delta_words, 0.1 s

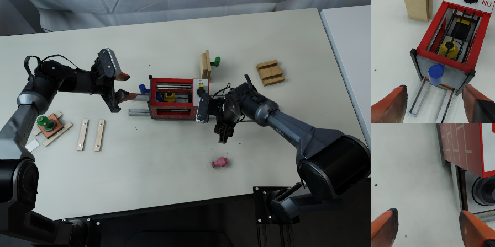R 134 782 283, -4 99 10, 23 -8 97, 56. L -149 693 353, 65 71 27, 37 0 -93, 53. Camera 869, 2 94 33, 100 -2 0

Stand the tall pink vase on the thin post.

R left 4 down 1 near 36 tipnear 1 ccw 7 tipright 9 close 1 L right 0 tipaway 0 close 1
